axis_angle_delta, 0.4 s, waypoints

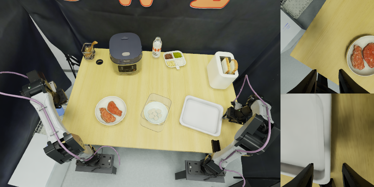R 282 -459 84, 7 24 -97, -28 -93 -25, 39. L 232 475 273, 25 10 -96, 60 -80 7, 29. Camera -100 49 1009, 49 3 -87, 7 -100 0

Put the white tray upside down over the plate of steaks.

right position: 0.0 0.0 0.0; gripper: 4.0
left position: -2.4 4.0 2.8; rotation: 0.78 -0.61 0.12 12.0; gripper: 3.0
